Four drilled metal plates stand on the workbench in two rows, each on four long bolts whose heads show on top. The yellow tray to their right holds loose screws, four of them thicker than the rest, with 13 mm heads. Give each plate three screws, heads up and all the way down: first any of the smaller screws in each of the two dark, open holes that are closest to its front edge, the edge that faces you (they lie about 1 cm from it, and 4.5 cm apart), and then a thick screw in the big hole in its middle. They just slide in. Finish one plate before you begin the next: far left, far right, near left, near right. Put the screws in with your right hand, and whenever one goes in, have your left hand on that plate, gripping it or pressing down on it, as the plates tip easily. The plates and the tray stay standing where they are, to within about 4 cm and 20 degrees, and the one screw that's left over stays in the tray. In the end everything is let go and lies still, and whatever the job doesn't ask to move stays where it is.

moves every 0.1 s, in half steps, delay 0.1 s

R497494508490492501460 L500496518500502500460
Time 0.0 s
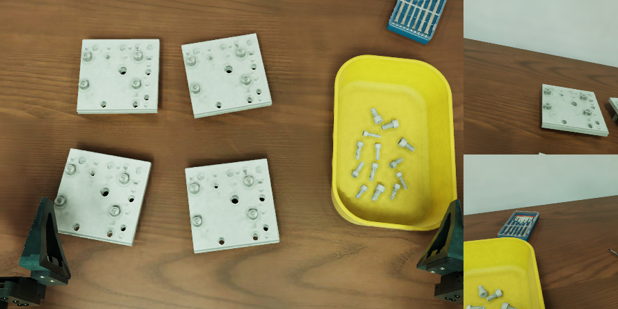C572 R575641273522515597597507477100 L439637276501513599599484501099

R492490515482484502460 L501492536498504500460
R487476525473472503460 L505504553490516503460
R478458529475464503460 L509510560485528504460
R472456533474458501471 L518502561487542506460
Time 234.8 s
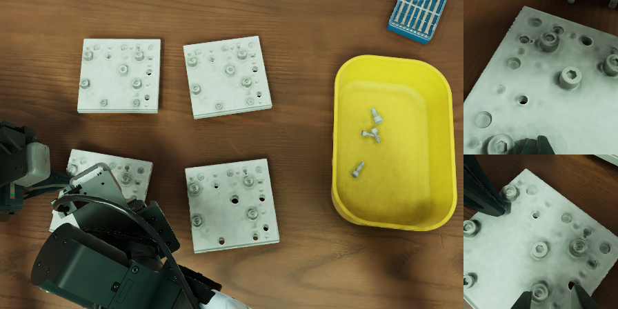C572 R470657281466576556585499553019 L449672290579560509516493401000

R573466531483472488500 L496524485493504509500
R575486526482468486500 L496524487493504509500
R574494524482466486500 L496524487493504509500
R574496524482464486500 L496524487493504509500
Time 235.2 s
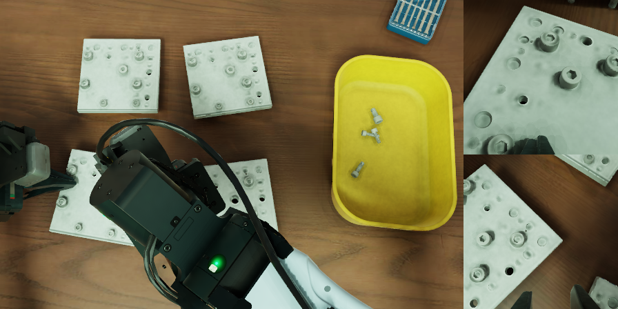C572 R485654287467584544579499561019 L449672290579560509516493401000

R549494514489470491500 L496524485493504509500
R547494514491470491500 L496524487493504509500
R558496516487470488500 L496524487493504509500
R577496526486470486500 L496524485493504509500
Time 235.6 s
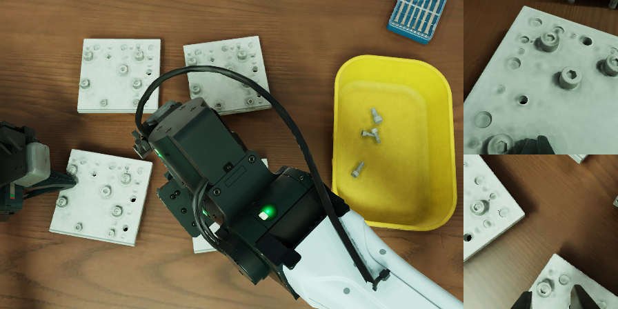C572 R496653290469589533573500569019 L449672290579560509516493401000

R554494521491474491500 L496524487493504509500
R550498519491470491500 L496524487493504509500
R558506516488468486500 L496524485493504509500
R577510526486468484500 L496524487493504509500
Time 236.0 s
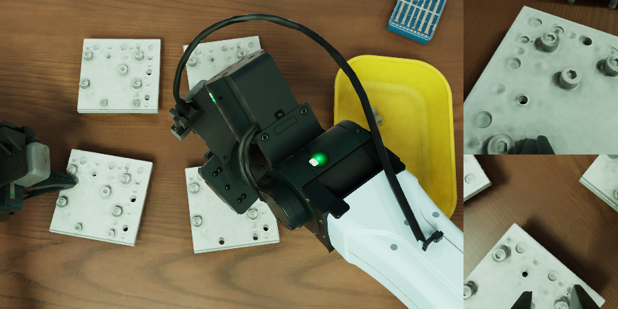C572 R504650294470592527566499575019 L449672290579560509516493401000

R556518521490474487500 L496524485493504509500
R554522519488472486500 L496524487493504509500
R562522516486470484500 L496524485493504509500
R579522526484470482500 L496524487493504509500
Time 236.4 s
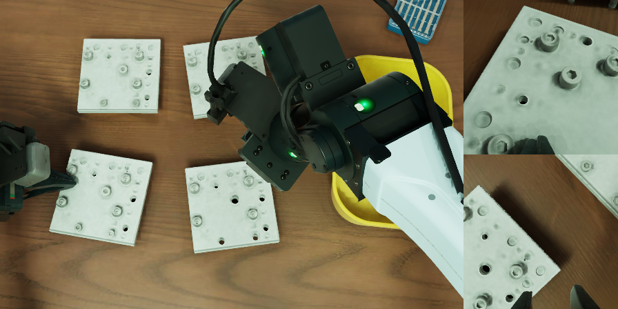C572 R515650298475595519558499581019 L449672290579560509516493401000

R560522522490474487500 L496524487493504509500
R558522522490472487500 L496524485493504509500
R566524519486472484500 L496524487493504509500
R581526527484470482500 L494524485493504509500
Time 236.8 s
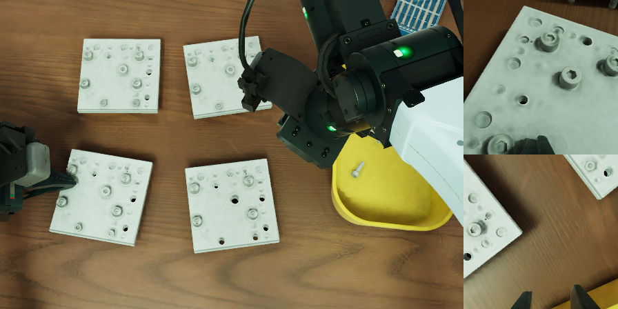C572 R526650302482598512550499587019 L449672290579560509516493401000

R564526520488476486500 L496524485493504509500
R566530519490474485500 L496524487493504509500
R574532518488472480500 L496524487493504509500
R590536524487472476500 L496524487493504509500
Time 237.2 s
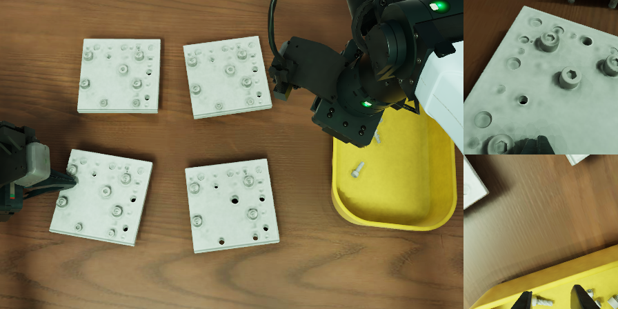C572 R537651307488599507539498592019 L449672290579560509516493401000

R572536517488478480500 L496524487493504509500
R565552514489474478500 L496524485493504509500
R561562510487472476500 L496524485493504509500
R563570508485474476500 L496524485493504509500
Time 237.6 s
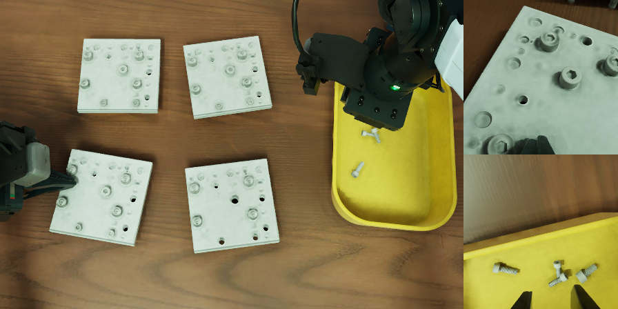C572 R544654311496600504530497595019 L449672290579560509516493401000

R552556503486480480500 L496524485493504509500
R538552499488482482500 L496524485493504509500
R526550499492484485500 L496524485493504509500
R523554497490486485500 L496524487493504509500
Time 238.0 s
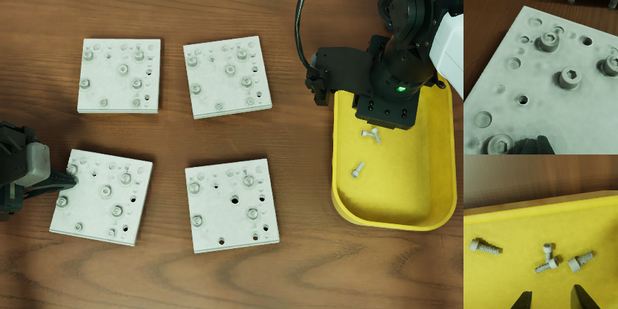C572 R550660313504600503522496598019 L449672290579560509516493401000

R522558489488486486500 L496524485493504509500
R518560484485488488500 L496524485493504509500
R517558480483490488500 L496524485493504509500
R515558478483492490500 L496524485493504509500
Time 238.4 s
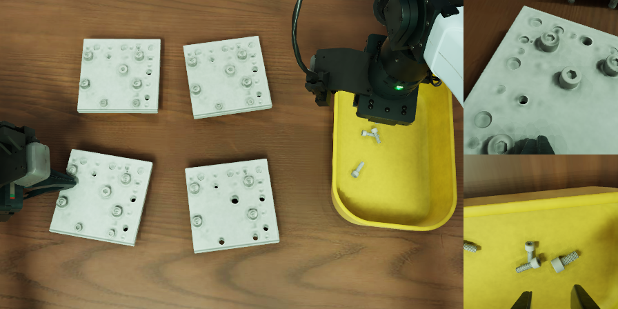C572 R551662314508600504518495598019 L449672290579560509516493401000

R513558477485494492500 L496524485493504509500
R511558475485494494500 L496524485493504509500
R511554473485494494500 L496524485493504509500
R509548475485494494500 L496524487493504509500
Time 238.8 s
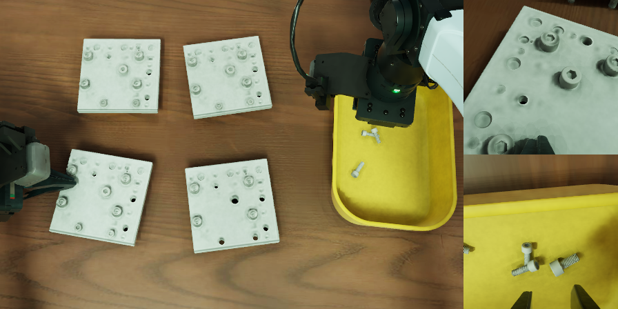C572 R552665315509600504517495598019 L449672290579560509516493401000

R509544475484496496500 L496524485493504509500
R509542475484496496500 L496524487493504509500
R507540477484496496500 L496524487493504509500
R507540477484496496500 L496524487493504509500
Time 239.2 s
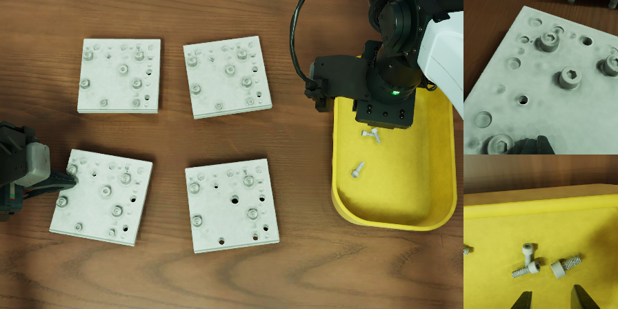C572 R552666314510599503517496599019 L449672290579560509516493401000

R507534479486496496500 L494524485493504509500
R506520485492498497500 L496524487493504509500
R505506493 L496524487493504509500
R502500498 L496524485493504509500
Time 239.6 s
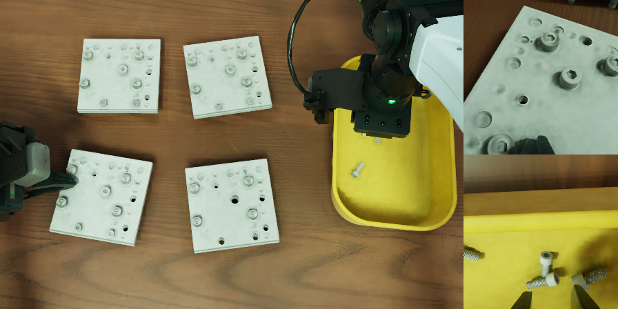C572 R553671312511599497515501599019 L449672290579560509516493401000

L496524487493504509500
L496524485493504509500
R499512504 L496500498501502506500
R499526506498504500500 L497474508509500505500
R499538504496504499500 L496450516519500508500
R499546504494506499500 L493426521530500514500
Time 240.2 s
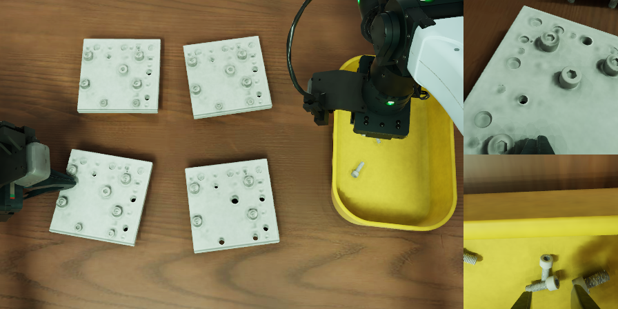C572 R553674312512599496515502599019 L448672291578562509515495401000

R500540500494504499500 L495406524537500513500
R501534496492504497500 L499402520537500511500
R501528496494504497500 L523422509522502503500
R501524496496504499500 L547436498508504497500
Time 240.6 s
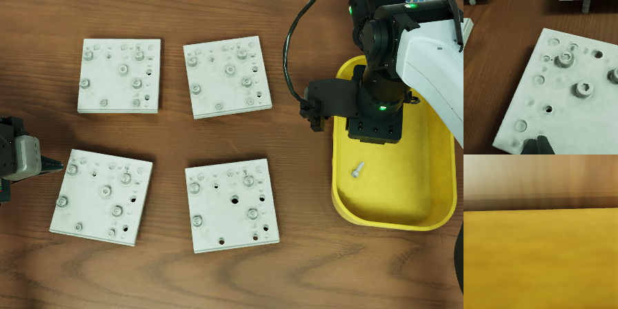C572 R553680311513599491515507599019 L447660294573565520515513402000

R500512500 L572456489501504494500
R500508500 L591466483497504492500
R498506500 L598474476495502489500
R498506500 L575478477491500489500
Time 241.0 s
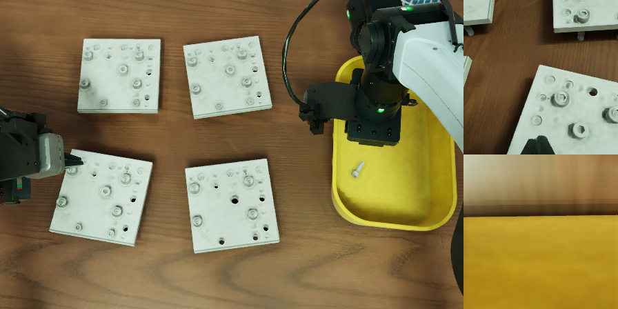C572 R553681311513599491515507599019 L460657292574565516511512401000

R498506500 L576480475489500489500
R498506500 L584482476491500489500
R498506500 L597484470492502487500
R498504500 L576482471489500489500
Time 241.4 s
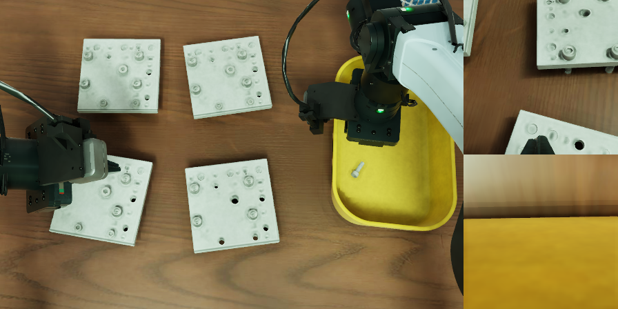C572 R553681311513599491516507598019 L472658290576564513509510401000

L574484471487498488500
L580488472489500489500
L587490467489502491500
L569490468487500492500
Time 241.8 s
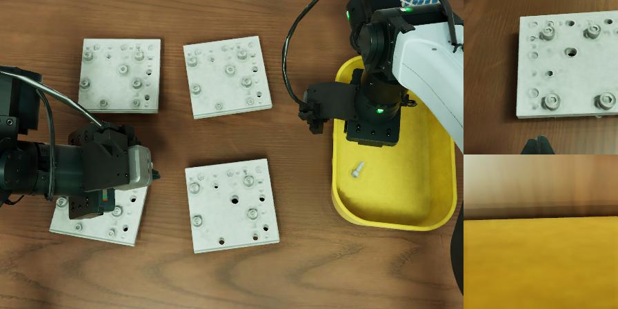C572 R553681311513599491517507598019 L482659288578562510507507401000

L552496474489500493500
L543500479491500493500
L539506477491502493500
L535510476489502495500
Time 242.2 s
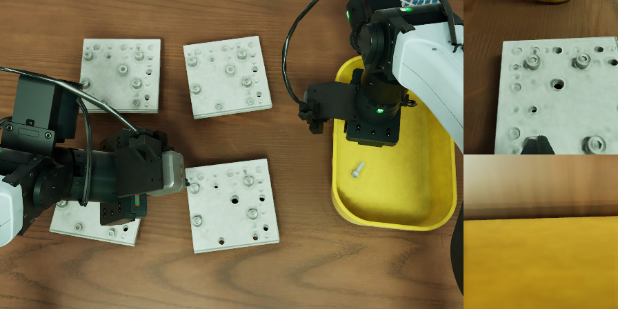C572 R553681311513599491517507598019 L489660287579561509507505400000

L529512478489502495500
L525512479491502495500
L517514480491504495500
L513518479490504497500
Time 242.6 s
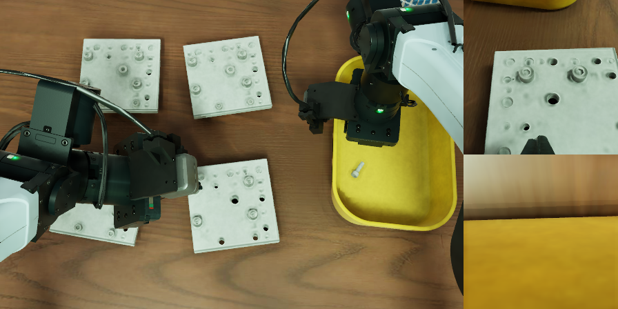C572 R553681311513599491517507598019 L492662286579560507507502400000

L512518481491506495500
L512516481493506495500
L512508481495506493500
L512500481497506494500
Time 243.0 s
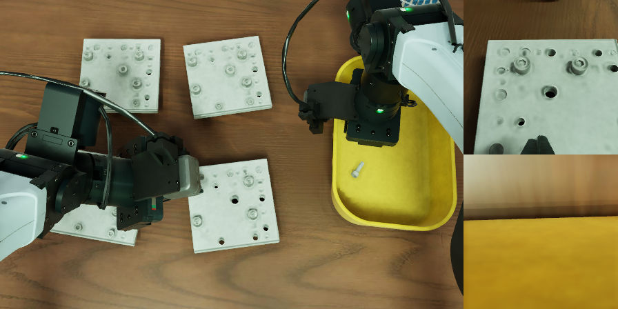C572 R553681311513599491517507598019 L492665286579561506507500400000

L512496481497506494500
L512496481497506494500
L512496481497506494500
L512496481497506494500
L510496483497504494500
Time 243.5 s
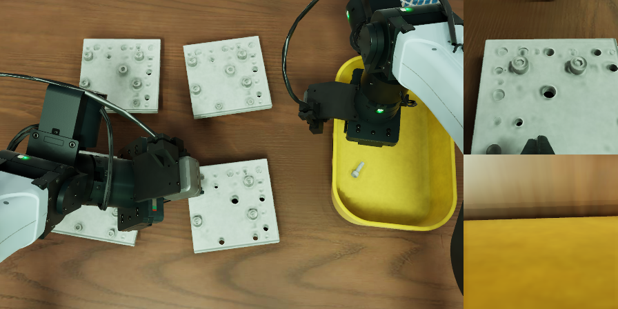C572 R553681311513599491517507598019 L493665285580560505506499400000

L507496489
L505496495
L502494498
L502496500
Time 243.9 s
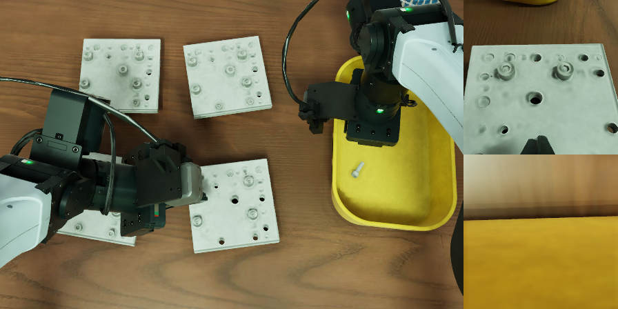C572 R553681311513599491517507598019 L493665284581559503505498400000

hold
hold
hold
hold
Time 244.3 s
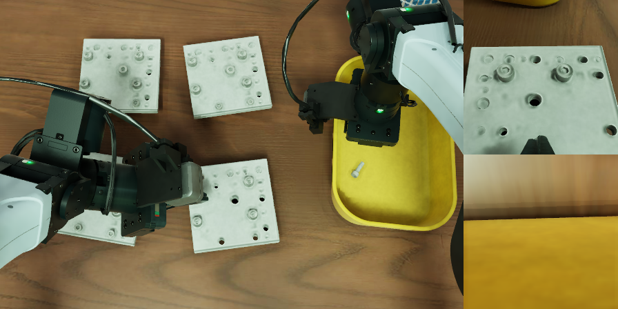C572 R553681311513599491517507598019 L494665284581558503505498400000

R500502500498500500494
R500502500498500500494
R500502498498500500491
R499502496498500500492
R499502494498500500494
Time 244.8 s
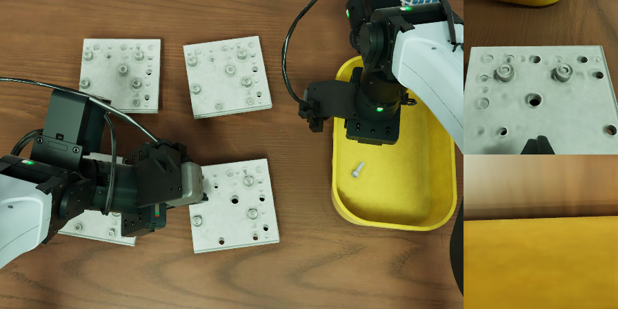C572 R553681312513599492517506598008 L494665284581558503505498400000

R499502496498500500495
R499502496498500500495
R500502498498500500495
R498480504506500501504
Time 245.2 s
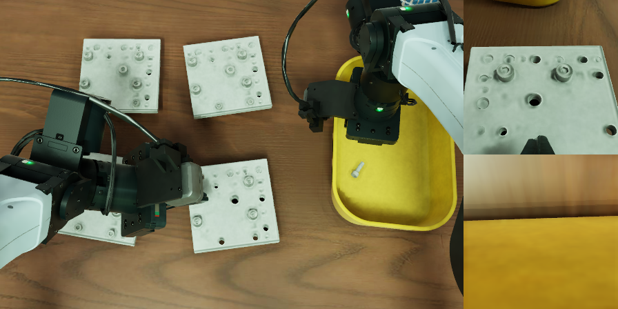C572 R553681312513599492517506598008 L494665284581558503505498400000

R496456512512500502500
R496440514516500502500
R495422520522500503500
R495404524528500504500
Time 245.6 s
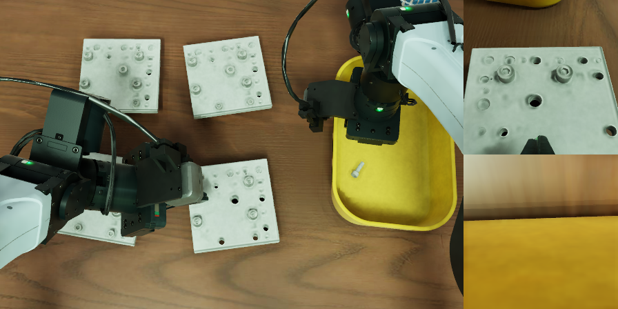C572 R553679312513599494517504598008 L494665284581558503505498400000

R495392526530500504500
R495390522530500504500
R496394518530500504500
R496412514524500503500
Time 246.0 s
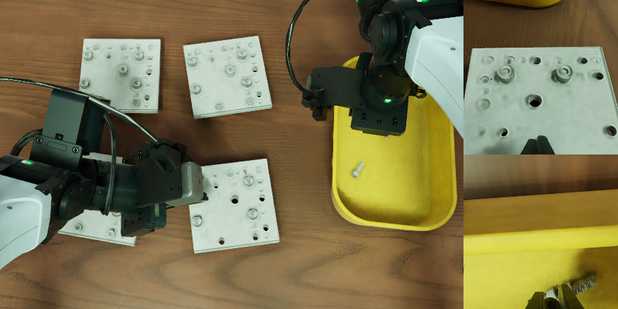C572 R553670315512599503517495598008 L494665284581558503505498400000

R497430510518500502500
R497448506514500502500
R497452506512500502500
R497452506512500502500
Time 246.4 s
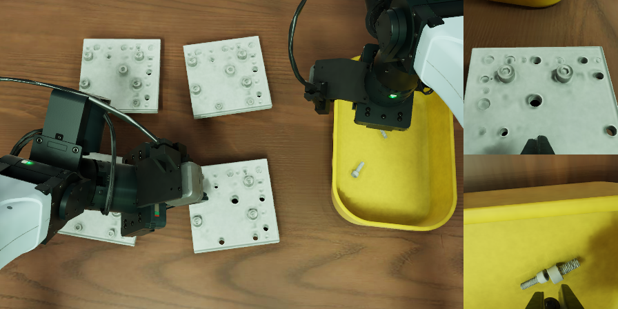C572 R553668315511599505517493598008 L494665284581558503505498400000

R497452506512500502500
R497456508512500502500
R497466506510500501500
R499482504
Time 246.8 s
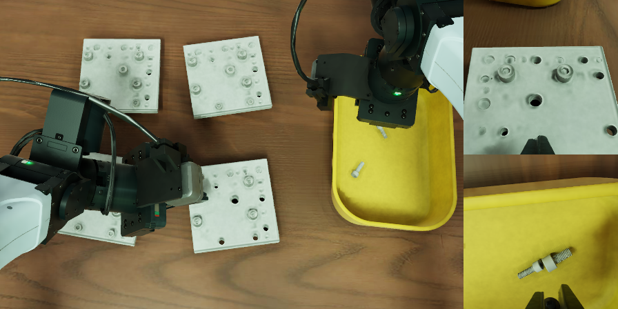C572 R553663316511599509517489598008 L494665284581558503505498400000

R500494502
hold
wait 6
R496478499503504510500 L496510501498500504500
R492458497503510521500 L492520503497498508500
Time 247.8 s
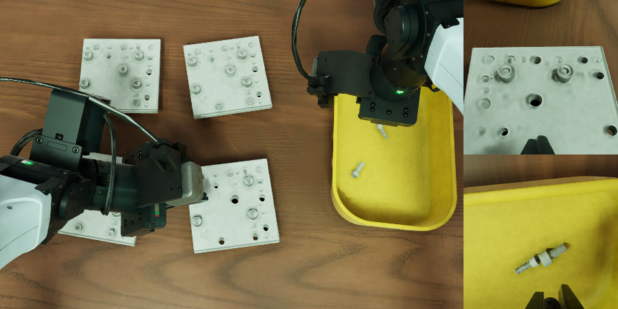C572 R552662315510599509518489598008 L494665284581559503505498400000

R472446484506514533500 L490528503495496511500
R457442476509518539500 L490536501493496511500
R445460459509522543500 L492536499491498509500
R437488440504522547500 L493538495487498506500
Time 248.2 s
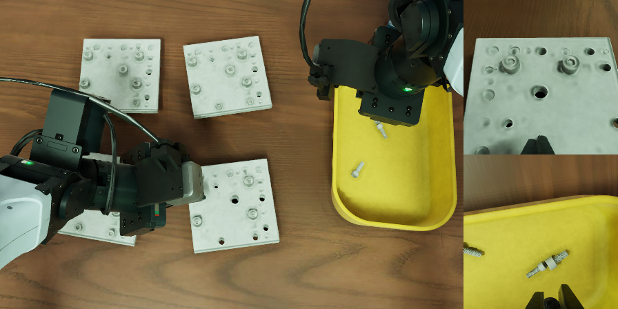C572 R546652311493598516528486595008 L492667284579562505507498400000

R436508435503524543500 L495538493487498506500
R438514436501524540500 L495534493487500504500
R457516444509528525500 L495534491487500504500
R480520451513534512500 L497534492487500504500
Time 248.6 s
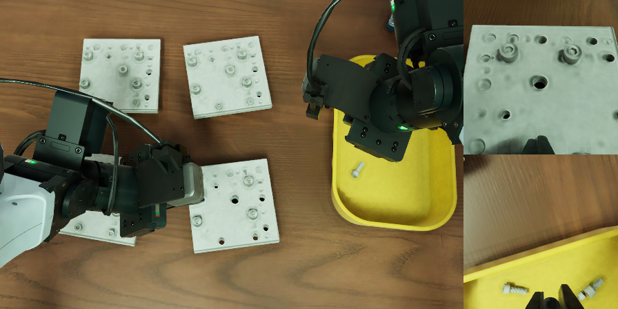C572 R538652302479594526541484590008 L492670284578563503507496400000

R492522455517540506500 L497534492487500504500
R499524460522544505500 L495536491487500504500
R493524463523544509500 L495538489485500504500
R486522464522542515500 L495538489485500504500
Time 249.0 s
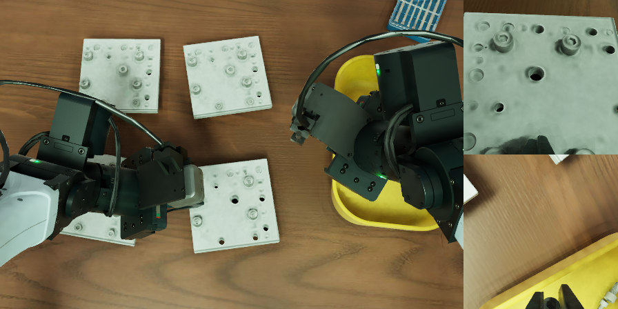C572 R535652297480588543555473579008 L492672283577564501508493401000

R475522462521538523500 L495532491487500504500
R467520459521534529500 L497528494490500503500
R455522454516526536500 L495530493489500505500
R450522451513520540500 L495530493489500505500
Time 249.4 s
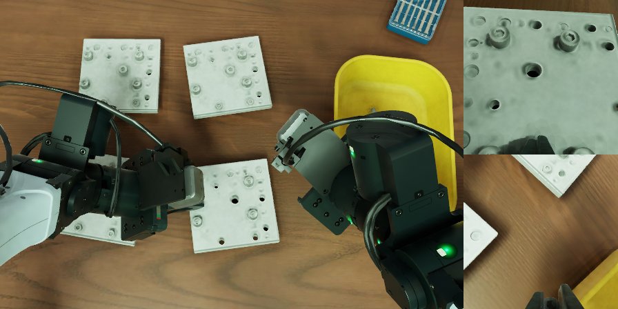C572 R526652292472575561568471567008 L492672283577563501507492401000

R470526464503516527500 L495528493489500505500
R468530464499510526500 L495530493489500505500
R458528462502506531500 L495528495493498505500
R461530461503502527500 L492528497493498507500
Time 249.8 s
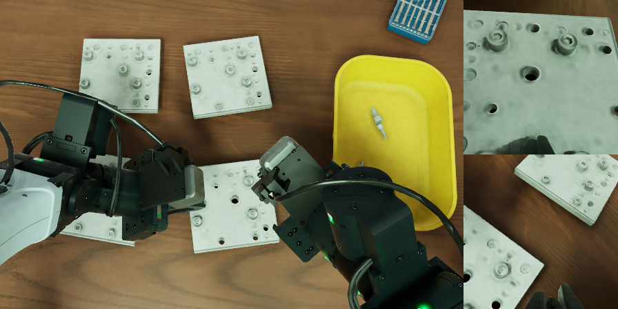C572 R516652286460564566574480564008 L493672283579562499506491401000

R461538457499500526500 L491528495493498509500
R461542459499498526500 L491528495493498509500
R459546456497494524500 L490528497495498509500
R482550469491498511500 L490528497495498509500
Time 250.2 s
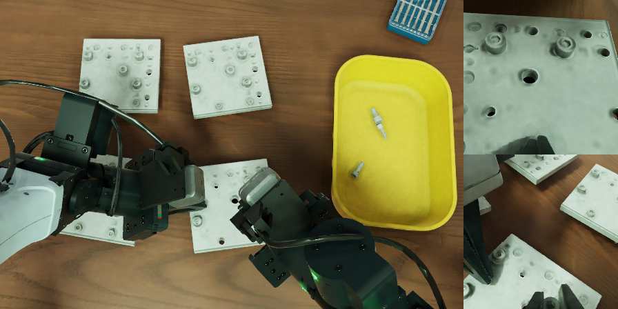C572 R506653280446551567573490567008 L493672283579561499506490401000

R491556473489498507500 L488528496495498509500
R491552477493498507500 L488528496495496509500
R489556474493496505500 L488528498495496509500
R495558475492496503500 L488528496495496509500
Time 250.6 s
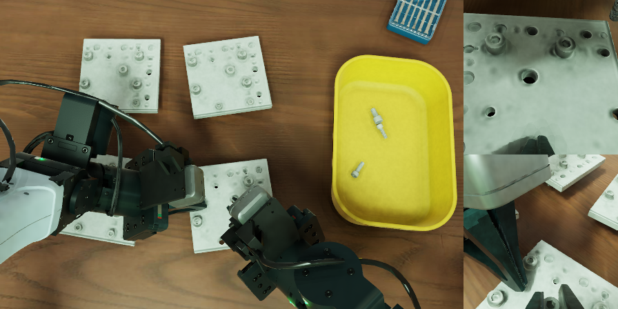C572 R503657277441548565572495569008 L493672283579561499506490401000

R499550480494496501500 L488528496495498509500
R499546480494496501500 L489528495495498511500
R500542482492498499500 L489528495495496511500
R502542482492496497500 L488528498495496509500
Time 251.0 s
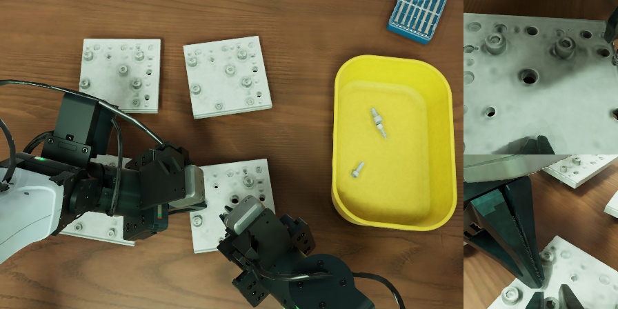C572 R501661276438546564571498570008 L493672283579561499506490401000

R504540482492496497500 L488528496495498509500
R504544482492496497500 L491528495495498509500
R504540482492496497500 L488528496495498509500
R506534485493496495500 L489528495495496509500
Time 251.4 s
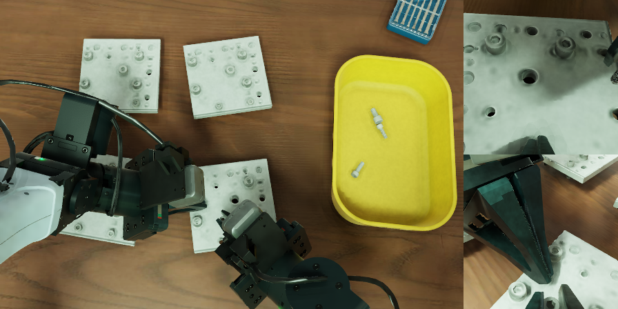C572 R500663275437546563570498571008 L493672283579561499506490401000

R508528487495498495500 L488528496495496509500
R508524487495498495500 L489528495493496511500
R508526487495498495500 L489528495495498511500
R509524489495498495500 L488528496495498509500
